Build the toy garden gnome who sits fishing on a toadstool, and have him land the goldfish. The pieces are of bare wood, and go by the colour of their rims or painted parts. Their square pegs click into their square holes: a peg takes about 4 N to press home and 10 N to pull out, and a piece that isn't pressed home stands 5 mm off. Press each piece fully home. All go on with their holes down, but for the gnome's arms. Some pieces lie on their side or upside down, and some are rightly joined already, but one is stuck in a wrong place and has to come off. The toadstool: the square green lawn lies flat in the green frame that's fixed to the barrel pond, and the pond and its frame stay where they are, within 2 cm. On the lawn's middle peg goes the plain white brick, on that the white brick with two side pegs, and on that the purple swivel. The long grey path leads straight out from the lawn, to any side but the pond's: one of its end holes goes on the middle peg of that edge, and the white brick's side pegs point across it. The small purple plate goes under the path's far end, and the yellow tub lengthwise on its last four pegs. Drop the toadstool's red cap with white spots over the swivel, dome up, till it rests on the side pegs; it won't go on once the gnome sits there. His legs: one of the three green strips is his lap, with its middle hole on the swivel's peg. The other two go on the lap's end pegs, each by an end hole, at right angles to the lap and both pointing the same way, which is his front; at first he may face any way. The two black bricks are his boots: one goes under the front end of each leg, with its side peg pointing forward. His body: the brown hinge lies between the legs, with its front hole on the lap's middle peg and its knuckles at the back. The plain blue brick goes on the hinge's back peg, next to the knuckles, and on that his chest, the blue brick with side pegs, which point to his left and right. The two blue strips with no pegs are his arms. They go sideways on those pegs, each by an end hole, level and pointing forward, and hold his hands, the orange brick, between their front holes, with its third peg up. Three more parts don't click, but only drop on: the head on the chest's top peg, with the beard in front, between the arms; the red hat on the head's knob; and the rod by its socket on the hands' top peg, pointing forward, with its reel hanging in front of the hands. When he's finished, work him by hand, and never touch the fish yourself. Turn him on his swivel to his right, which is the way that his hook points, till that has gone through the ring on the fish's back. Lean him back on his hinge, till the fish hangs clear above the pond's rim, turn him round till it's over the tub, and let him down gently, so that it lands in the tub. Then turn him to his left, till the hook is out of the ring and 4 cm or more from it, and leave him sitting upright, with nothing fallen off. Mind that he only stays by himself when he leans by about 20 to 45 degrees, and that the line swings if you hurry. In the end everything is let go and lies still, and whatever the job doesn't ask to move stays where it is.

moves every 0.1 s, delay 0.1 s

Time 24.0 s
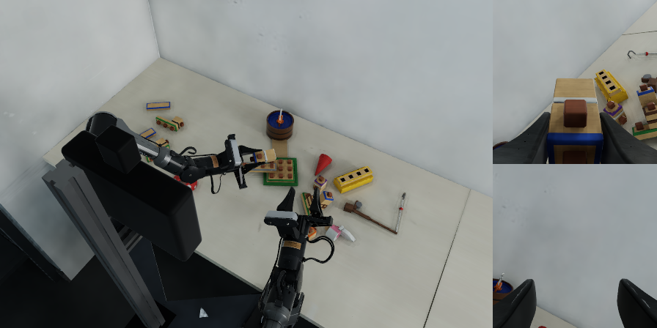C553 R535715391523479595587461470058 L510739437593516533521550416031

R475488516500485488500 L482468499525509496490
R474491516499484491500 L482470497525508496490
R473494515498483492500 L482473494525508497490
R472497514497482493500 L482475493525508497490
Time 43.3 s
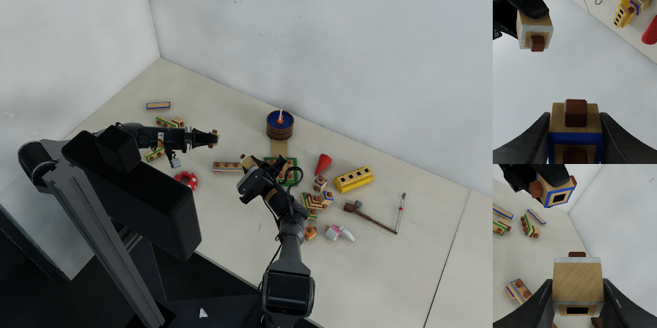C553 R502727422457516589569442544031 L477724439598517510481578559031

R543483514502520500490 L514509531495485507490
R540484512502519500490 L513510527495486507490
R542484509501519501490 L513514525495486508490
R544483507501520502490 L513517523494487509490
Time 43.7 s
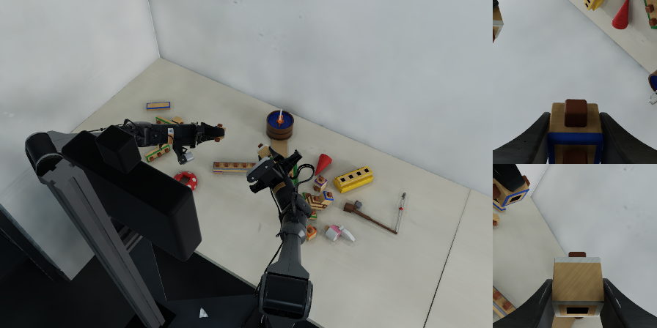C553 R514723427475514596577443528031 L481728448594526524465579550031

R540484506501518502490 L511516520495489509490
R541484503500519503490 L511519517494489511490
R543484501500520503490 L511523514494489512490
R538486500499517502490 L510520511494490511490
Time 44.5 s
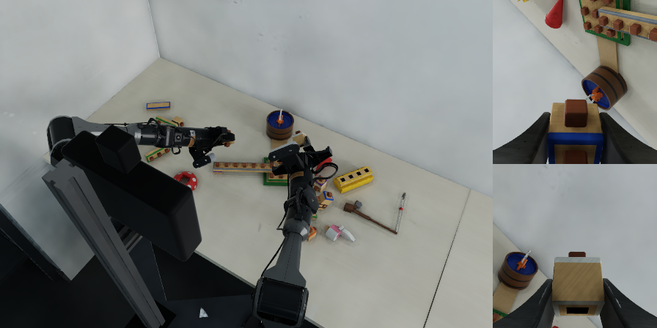C553 R537713428512514598586449496031 L486744456575553539435571527031

R539489487497519508490 L507531494493494517490
R541489482496521511490 L506537488492493520490
R539490479495521513490 L505539485492494521490
R526495484496515510490 L503526489495496515490
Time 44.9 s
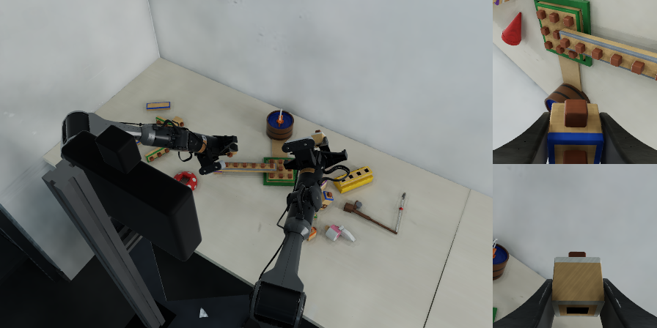C553 R549709424530518594588456480031 L487755453559571539420558516031

R521498483496513512490 L502525487495497515490
R519498480495513513490 L502527483495498516490
R515498483495510511490 L502522485496498514490
R510499481494509512490 L501524482496499515490
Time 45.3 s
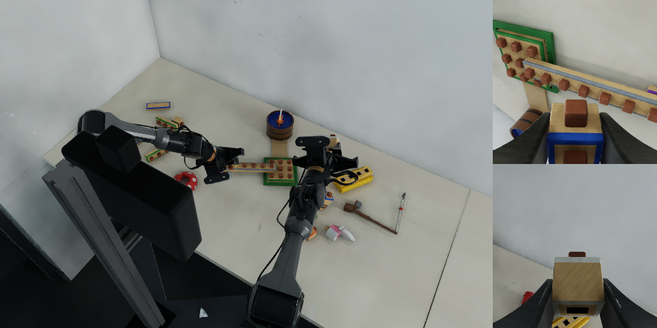C553 R556708419541527587589469468031 L487765447543583536410543509031

R506501480494509514490 L500526479496499517490
R504501482495507512490 L500522481496500514490
R499501481494506514490 L499524479496500515490
R494501480494504516490 L499526476496500516490
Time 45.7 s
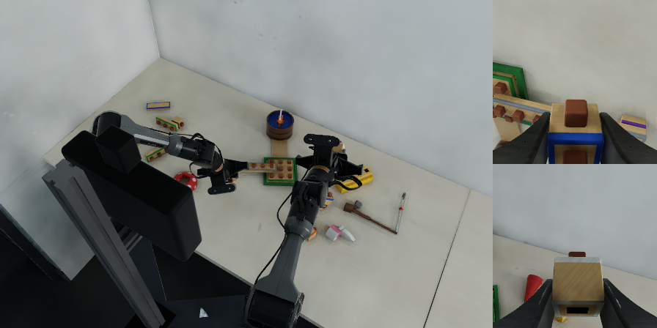C553 R557708414544538581590479461031 L486773440528591531404528506031

R492501482494503514490 L499523478497500515490
R487501483494501514490 L499526477497501515490
R483501483494499514490 L500528477497501515490
R481500483494499514490 L502528477497501514490
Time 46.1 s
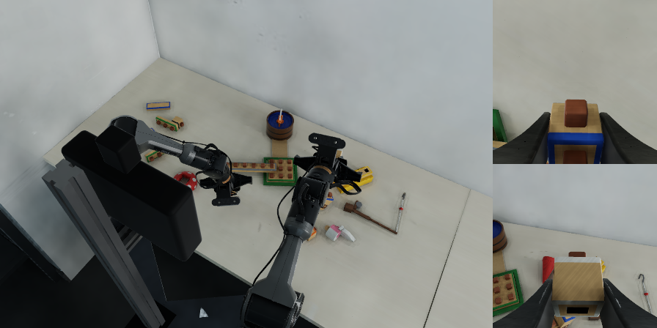C553 R554708408539550577591493459031 L486781432513596527401512504031

R486500488496498509490 L502520485498501510490
R485499489496497508490 L502515493499501506490
R484499490496496508490 L503513499
R482498490496496508490 L503513501
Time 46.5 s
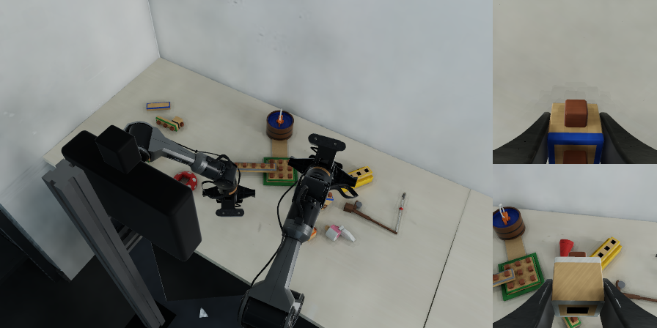C553 R549707404531558576592503460031 L485789426502597523400501504031

R484498491497496507490 L504512501
R487498492497497505490 L505510501
R489498493497497504490 L505509501
R492499494498498503490 L504508501
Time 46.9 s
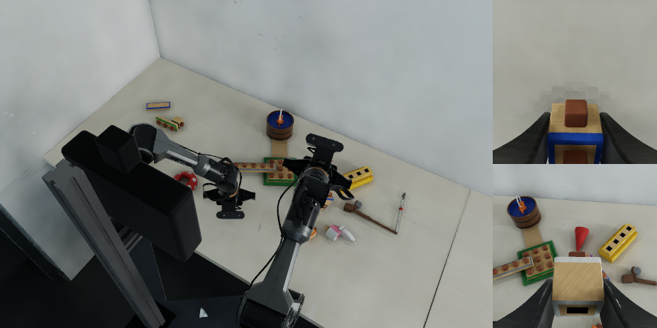C553 R544707402523562575593509463031 L485792426500597523400499504031

R495499496 L503509502
R497500497 L502510502
R499499498 L501512502
R500499498 L501509503
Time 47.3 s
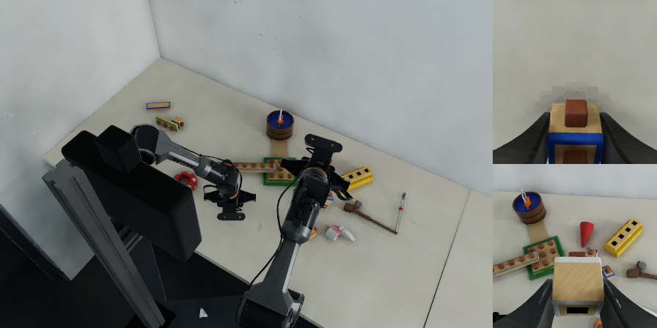C553 R542706401521563575593511464031 L485794426501597523400500504031

L502506503
L502504503
L502503503
L502503503
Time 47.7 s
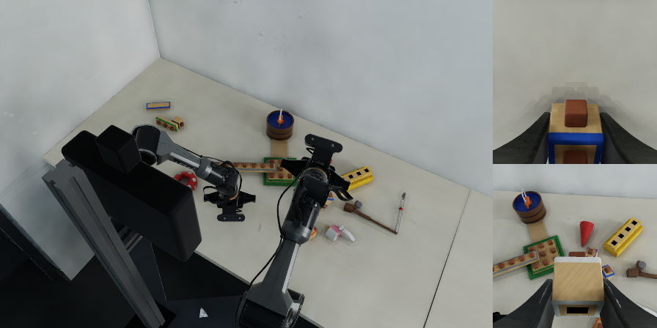C553 R542706401521563574593511464031 L485795426500597522400500503031

L502503503
L502503503
L501502502
hold
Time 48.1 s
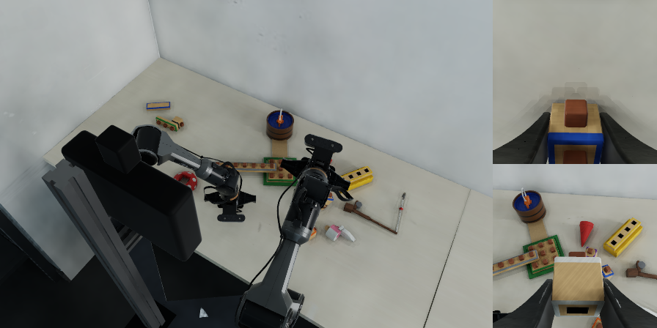C553 R542706401521563574593511464031 L486796426501597524400500505031

hold
hold
L500500500500500500520
L500500500500500500520
L500500500500500500516
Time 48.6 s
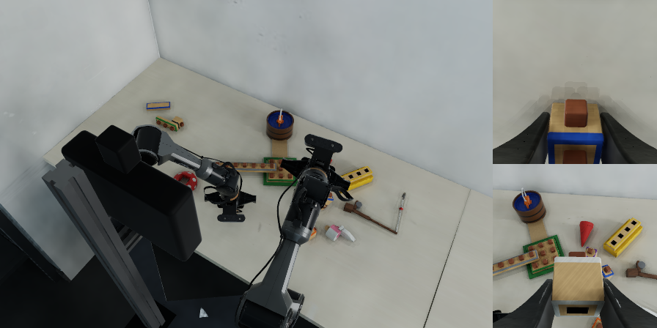C553 R542706401521563574593511464031 L486796426501597524400500505040

hold
hold
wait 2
R508501508503502496490 L499489497
R517502515506503492490 L499477495
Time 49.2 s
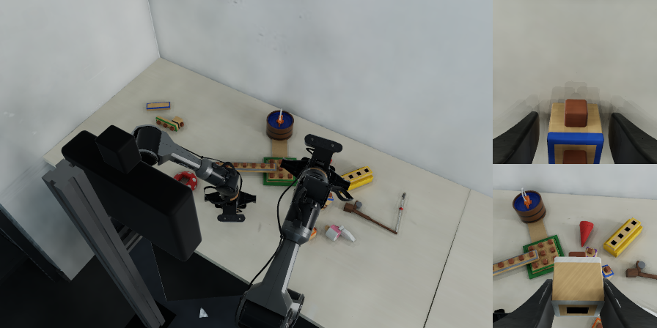C553 R543706401521563575593511464031 L486796426501597524400500505049

R523501521509504488490 L498464492498496499500
R524501523509504487490 L498454491496493498500
R517502517506503491490 L499464492496493498500
R514501517507502491490 L497472494493489497509
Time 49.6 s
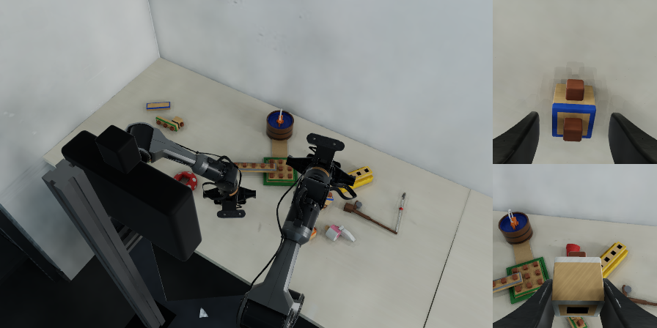C553 R549705406531553579592503462031 L486787425502597523400502501049

R513502520507501490490 L496477496491484496509
R512501523509500488490 L496476497488480495505
R510500524510498487490 L496475498487478495500
R505500524510496487490 L498475497487478494500
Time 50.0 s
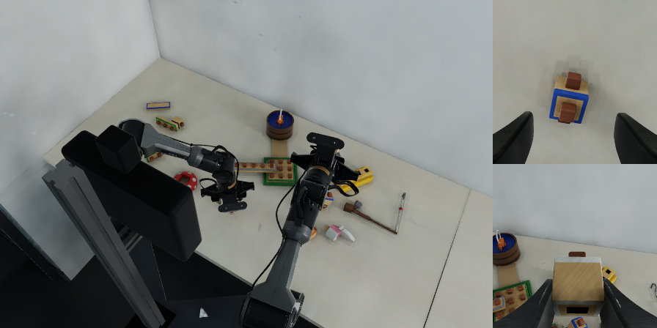C553 R553704410537541583592496460031 L485780424503599515401505485057

R501500523510495487490 L499476496487478494500
R496500522509494487490 L500475495486479494500
R492500522509493487490 L500475495486479494500
R487500521509491489490 L501474495486479493500
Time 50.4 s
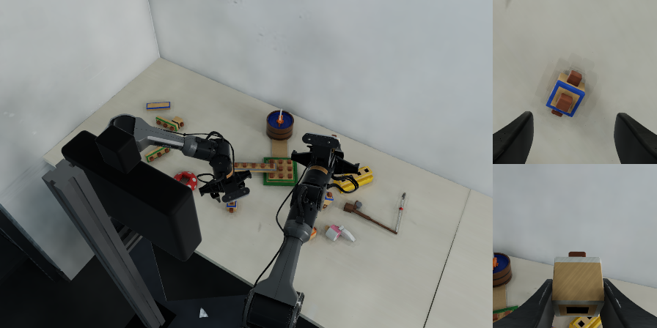C553 R554704417538527588592487464031 L484775423506600503408507462057

R484500520509490489490 L502473495486479493500
R480502518508488490490 L502472495485479493500
R477503517508488490490 L501472495485480494500
R474504515508487491490 L502472494484480493500
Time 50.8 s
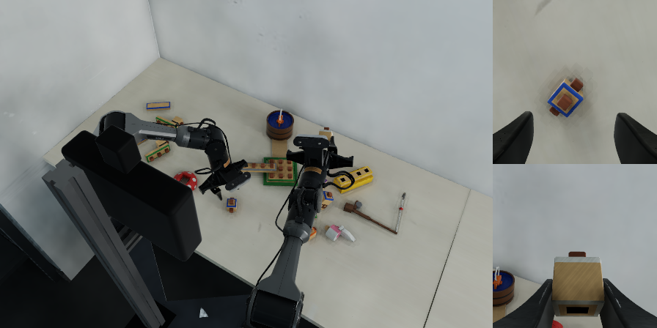C553 R549703422532513594594480471031 L485768423514599492420507441057

R471505514507486492490 L503471494484480493500
R469506512507485492490 L503470494484481493500
R467507511506484493490 L502470495484481493500
R464508508506484494490 L503469495484481493500
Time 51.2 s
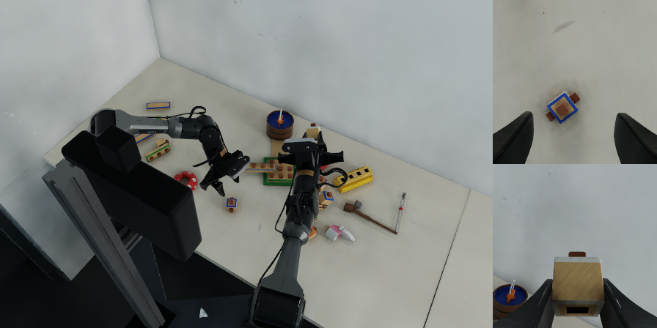C553 R542703425520502598594473481031 L486760422525595481435502424057

R463509506506483495490 L503468495483481493500
R462510504505483496490 L503467495483482493500
R461511502505482497490 L502466496482482493500
R460513500504482498490 L503465496482483493500
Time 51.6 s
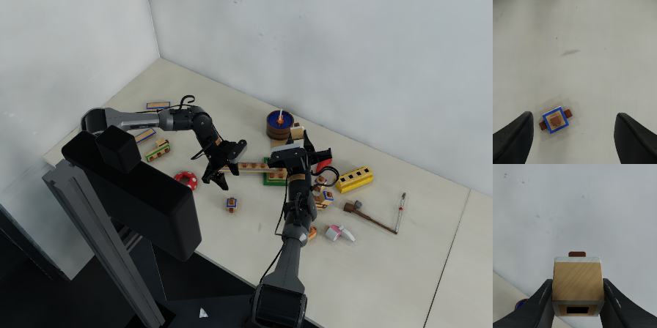C553 R532704426504494600594467494031 L488751422537589473453493412057

R459513498504482498490 L503464496482483492500
R459514495503482499490 L503463497482484492500
R460514493503482499490 L503461497482484491500
R460514491503481500490 L503460498481484491500
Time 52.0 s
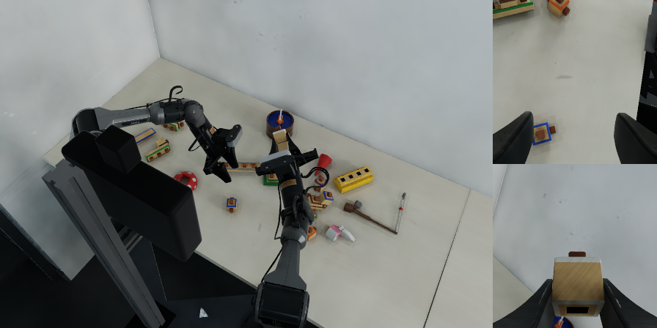C553 R520706425486488598593464509031 L489742422549581467470480407057

R460514490502481500490 L503459498481485490500
R460514487502481501490 L502458499481485490500
R461515485501481502490 L502458499481486490500
R473513490500486502490 L501457500481486490500
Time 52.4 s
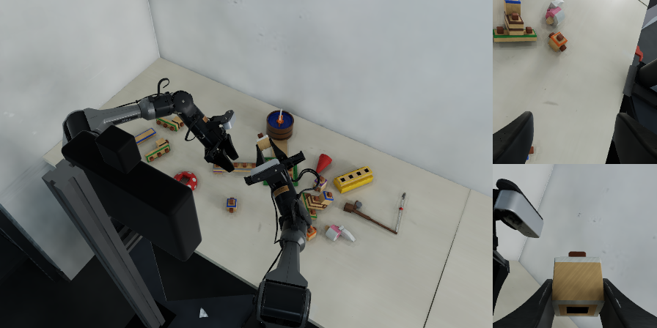C553 R509708421468484593589462524031 L490730423563569463485464408057

R483510495498491502490 L501455500481487489500
R491508498498495502490 L500454501481487488500
R494508499497497502490 L500455501481488488500
R495508500498497501490 L500466501486492491500
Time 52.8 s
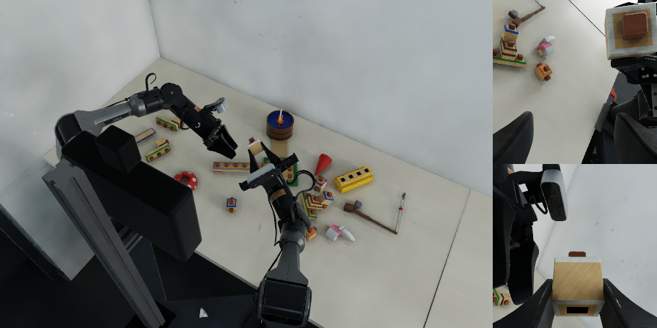C553 R505709419461482591587462530031 L491718425575554462495448415057

R495508500497498501490 L501470501488493492500
R496506500498498501490 L502472501490493492500
R497504500 L502471501490493492500
R499503500 L502473501491494492500
